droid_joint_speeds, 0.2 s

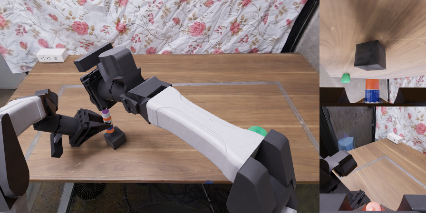R joints 44 129 123 -17 -9 -3, 440 217 231, 54 75 -38, 81 -59 0, 23. L joints 15 119 87 -51 48 -100, 441 212 117, 28 -69 -67, 92 38 -1, 23. Camera 20 29 643, 68 1 -73, 0 -100 -1

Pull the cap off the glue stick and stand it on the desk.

[-0.18, -0.31, -0.71, 0.28, -0.07, -0.04, 1.00, -0.02, -0.02, -0.14, 0.27, 0.09, -0.06, 1.00]
